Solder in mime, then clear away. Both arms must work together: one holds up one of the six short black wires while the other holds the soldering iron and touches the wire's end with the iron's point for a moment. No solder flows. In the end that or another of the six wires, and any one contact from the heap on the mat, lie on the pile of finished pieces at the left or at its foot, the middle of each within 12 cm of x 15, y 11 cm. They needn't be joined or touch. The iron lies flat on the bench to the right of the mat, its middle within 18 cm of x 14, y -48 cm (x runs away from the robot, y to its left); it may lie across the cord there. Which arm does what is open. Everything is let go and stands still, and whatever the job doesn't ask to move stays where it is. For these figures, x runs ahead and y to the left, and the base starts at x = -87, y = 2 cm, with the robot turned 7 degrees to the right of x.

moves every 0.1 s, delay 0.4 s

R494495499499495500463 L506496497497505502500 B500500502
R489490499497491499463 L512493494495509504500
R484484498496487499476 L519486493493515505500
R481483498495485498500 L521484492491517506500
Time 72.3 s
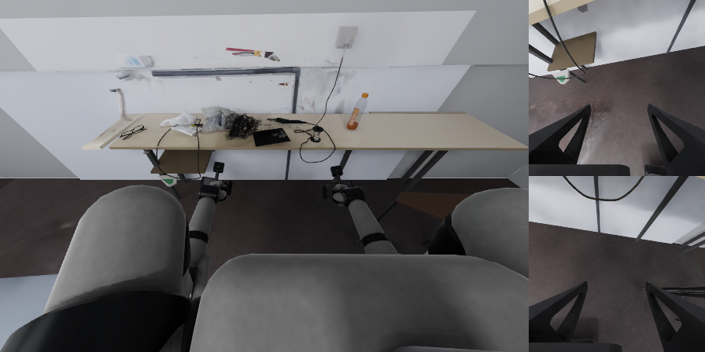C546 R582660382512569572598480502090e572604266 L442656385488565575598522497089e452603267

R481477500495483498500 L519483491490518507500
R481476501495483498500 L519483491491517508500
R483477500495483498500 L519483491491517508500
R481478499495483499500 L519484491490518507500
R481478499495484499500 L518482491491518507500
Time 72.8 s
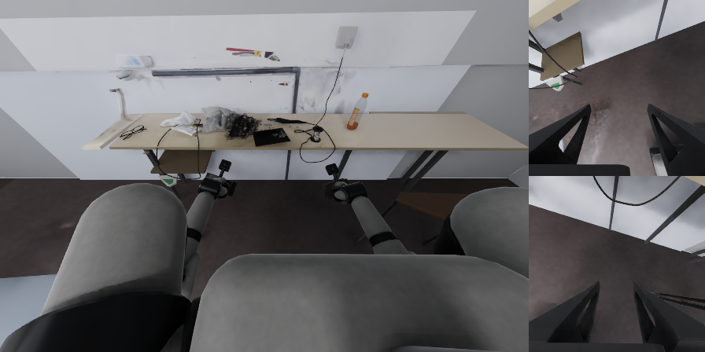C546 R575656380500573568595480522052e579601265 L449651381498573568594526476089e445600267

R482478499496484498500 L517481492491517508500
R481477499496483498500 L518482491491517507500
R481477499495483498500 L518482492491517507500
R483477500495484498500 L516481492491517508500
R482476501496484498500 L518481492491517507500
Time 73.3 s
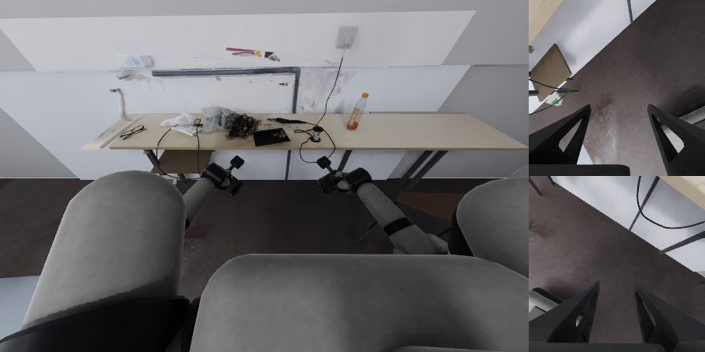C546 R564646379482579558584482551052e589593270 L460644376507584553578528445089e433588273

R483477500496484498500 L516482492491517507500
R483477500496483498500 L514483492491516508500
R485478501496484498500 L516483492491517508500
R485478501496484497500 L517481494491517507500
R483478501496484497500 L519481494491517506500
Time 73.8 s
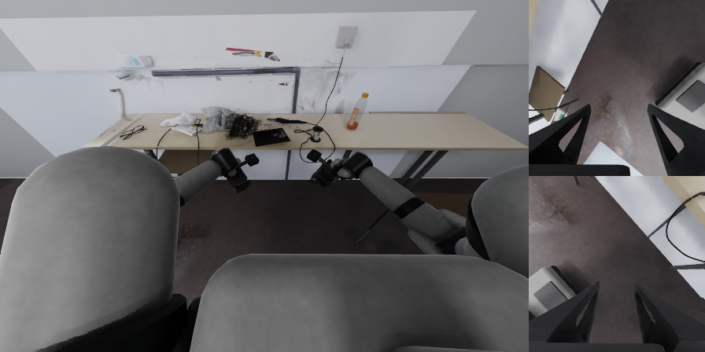C546 R551636377466585541562488577052e596580278 L473635371512593533552523417089e428571284

R482477501496484498500 L522481494492517506500
R482477502496484499500 L522482493492518506500
R479477501496483499500 L522483492491518506500
R480479501496485499500 L518485494492515506500
R483481502497488499500 L517487494493513505500
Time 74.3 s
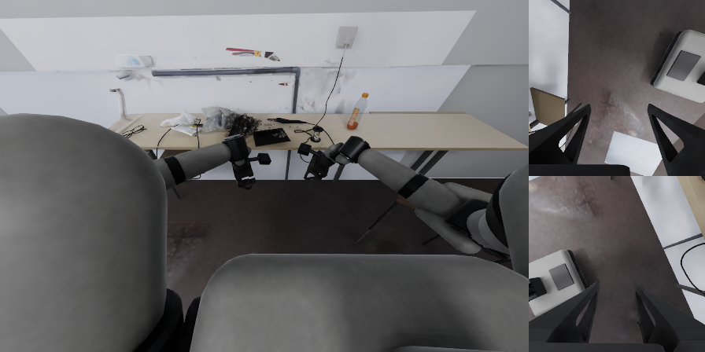C546 R543628375460589524540493592052e597569285 L480628366508598516527513405089e430556292

R491489502499494499500 L510494496496508503500
R497495502 L503498498499503501500
R500500501 L498502499
L499503498
L499503498
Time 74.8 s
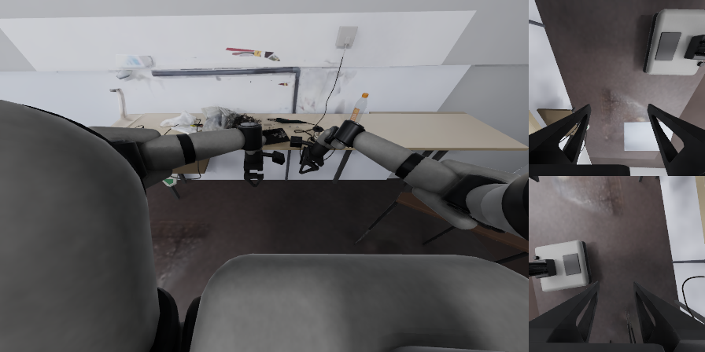C546 R534620375458590507517500599052e594561292 L489621363501600501502501400089e436545298

L499503498
L499503498
L499503498
L499502499
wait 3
B505499500
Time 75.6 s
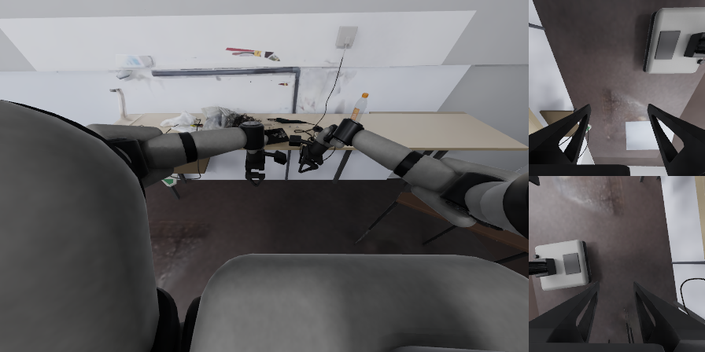C546 R534619375458591507516500599052e593561293 L490620362501600501500501400089e437544299

B510499500
B515499500
B518498500
B519498500
B519498500
B519498500
B519498500
B519498500
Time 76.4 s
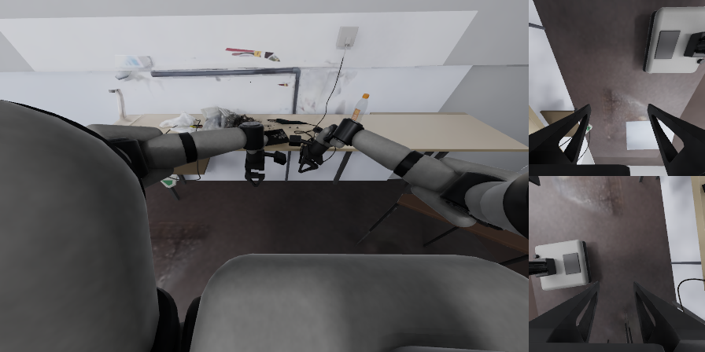C546 R537618376458591507516500599052e596560294 L493620364501600501499501400089e439544300

B519498500
B519498500
B519498500
B519498500
B519498500
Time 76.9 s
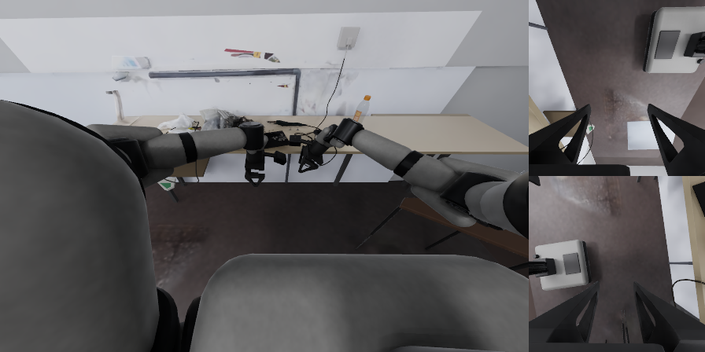C545 R533621376458591507516500599052e591562294 L488622364501600501499501400089e435546301

B519498500
B519497500
B519497500
B519497500
B519498500
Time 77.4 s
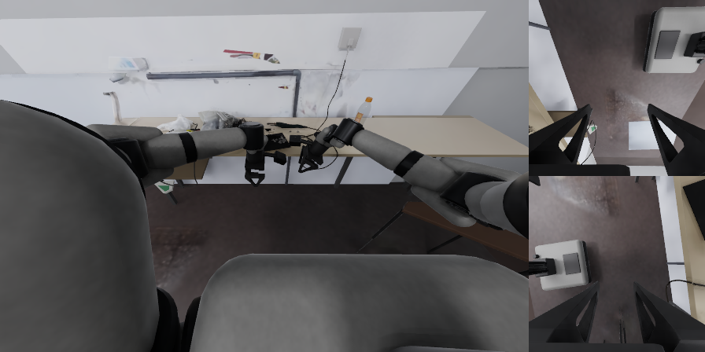C547 R537618374458591507516500599052e596560291 L493620362501600501500501400089e440544298

B519498500
B519498500
B519498500
B519498500
B519498500
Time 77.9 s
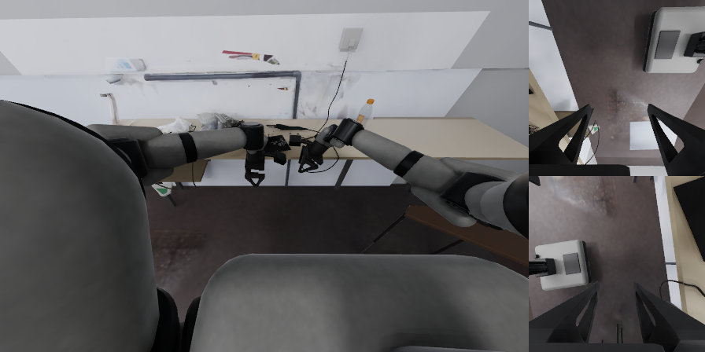C545 R536617377458591507517500599052e594559294 L491619365501600501498501400089e438543302

B519498500
B519498500
B519498500
B519498500
B519498500
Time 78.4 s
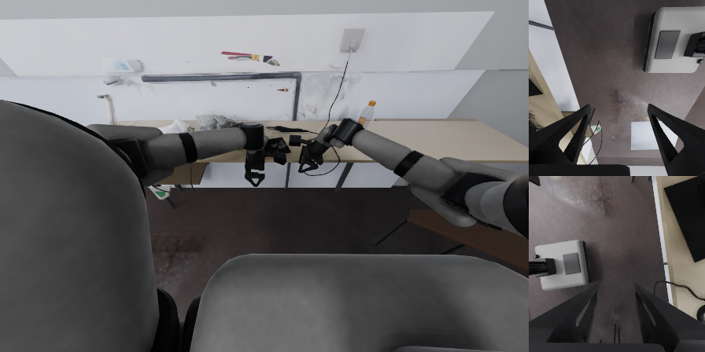C546 R537617377458591507516500599052e596559294 L493619364501600501500501400089e440543300

B519498500
B519498500
B519498500
B519498500
B519498500
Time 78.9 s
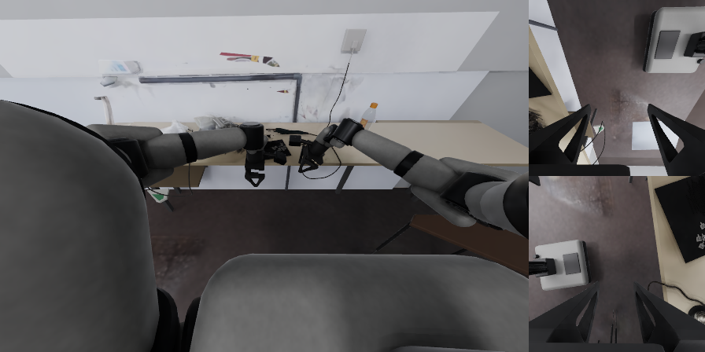C546 R538617376458591506515500599052e598559294 L494619363501600501501501400089e442543299

B519497500
B519497500
B519497500
B519498500
B519498500
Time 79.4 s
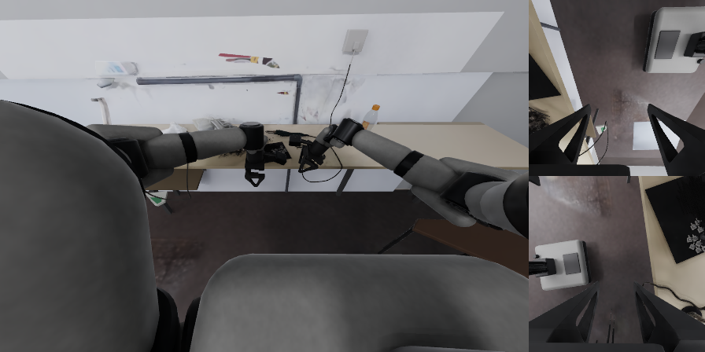C546 R534613374458591506515500599052e594555292 L490615362501600501500501400089e438539297

B519498500
B519498500
B519498500
B519498500
B519498500
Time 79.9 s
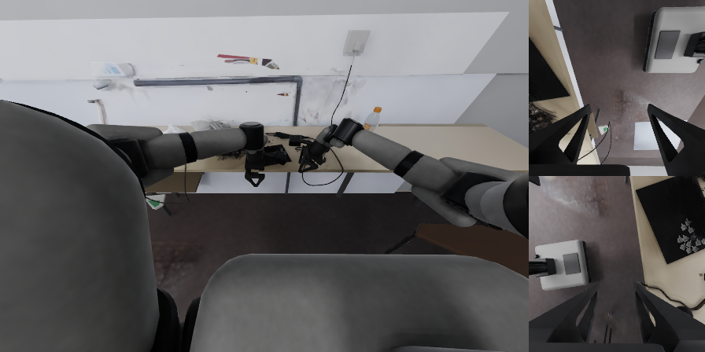C547 R532618377458591507516500599052e591559295 L487619364501600501500501400089e435543300

B519498500
B519498500
B519498500
B519498500
B519498500
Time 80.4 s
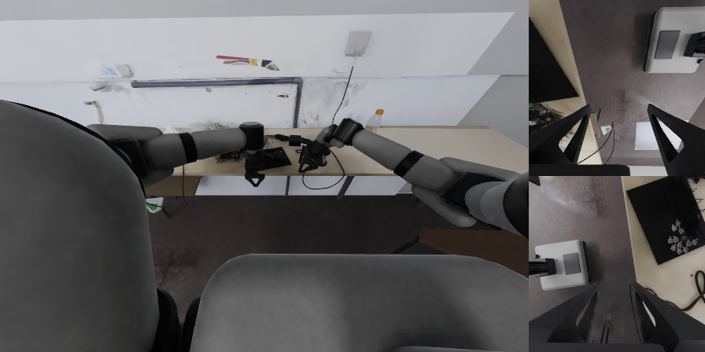C546 R539620375458591507516500599052e598561292 L495621363501600501499501400089e442545299

B519498500
B519498500
B519498500
B519497500
B519497500
